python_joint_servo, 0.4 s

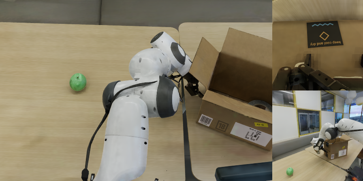R joints -1 69 -16 -66 -35 122 123, 679 -293 94, -19 -68 -71, 95 -31 4, 89. Camera -196 -58 1300, 57 5 -82, 9 -100 0
arm.servo_j([-0.010, 1.203, -0.283, -1.151, -0.604, 2.121, 2.142])
arm.gripper.move(0.089)

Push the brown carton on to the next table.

arm.servo_j([-0.063, 1.304, -0.284, -0.994, -0.561, 2.054, 2.118])
